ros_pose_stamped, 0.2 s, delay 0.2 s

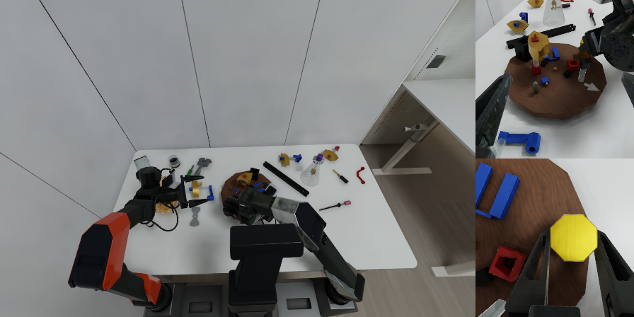R 287 -97 59, 53 -46 -71, -68 -74 -3, 34. L 298 150 186, 24 -95 -19, -97 -24 1, 91. Camera -75 21 831, 62 0 -79, -3 -100 -2
right_pose: {position: {x: 0.2870, y: -0.0972, z: 0.0591}, orientation: {x: 0.859, y: -0.341, z: 0.359, w: 0.126}}
right_gripper: {position: 0.0336}
left_pose: {position: {x: 0.2981, y: 0.1498, z: 0.1861}, orientation: {x: 0.609, y: -0.472, z: 0.501, w: 0.395}}
left_gripper: {position: 0.0910}

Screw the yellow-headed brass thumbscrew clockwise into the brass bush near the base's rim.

right_pose: {position: {x: 0.2861, y: -0.0961, z: 0.0589}, orientation: {x: 0.887, y: -0.254, z: 0.375, w: 0.087}}
right_gripper: {position: 0.0459}
left_pose: {position: {x: 0.2981, y: 0.1498, z: 0.1860}, orientation: {x: 0.609, y: -0.472, z: 0.501, w: 0.395}}
left_gripper: {position: 0.0916}
